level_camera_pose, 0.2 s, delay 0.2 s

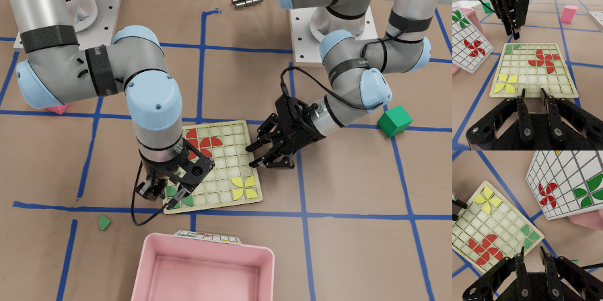R -72 768 348, 0 100 1, -59 0 -81, 39. L 117 798 445, -70 71 -12, -16 0 99, 39. Camera 817, 6 87 50, 100 -7 0
R482692337500600501441500419039 L529700361430571488484500599039

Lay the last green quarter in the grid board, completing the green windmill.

R482690337500600500441500419039 L529700361430571489484500599039
